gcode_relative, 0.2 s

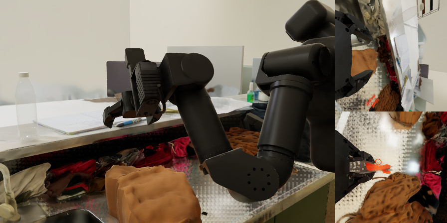R 320 -93 54, 44 11 -89, 24 -97 0, 31. L 375 452 312, 77 -29 -58, -35 -94 0, 103. Camera -363 936 520, 75 -64 -19, -65 -76 1

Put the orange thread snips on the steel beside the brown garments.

T1 G91 G1 X0.5 Y0.5 Z-7.4 A0.0 B0.0 C0.0 S0.0
